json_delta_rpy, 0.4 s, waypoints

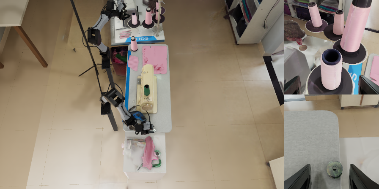R 375 -502 26, 88 -5 -47, -8 -100 -4, 46. L 238 498 303, 86 34 -39, 37 -93 2, 68. Camera 262 -1008 1647, 3 45 -89, 100 -8 -1

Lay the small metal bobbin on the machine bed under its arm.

{"right": {"position": {"x": 12.0, "y": -4.1, "z": -17.4}, "rotation": {"roll": -1.5, "pitch": -0.8, "yaw": -0.4}}, "left": {"position": {"x": 0.1, "y": -0.2, "z": 0.0}, "rotation": {"roll": 0.0, "pitch": 0.0, "yaw": -0.1}, "grip": 0.70}}
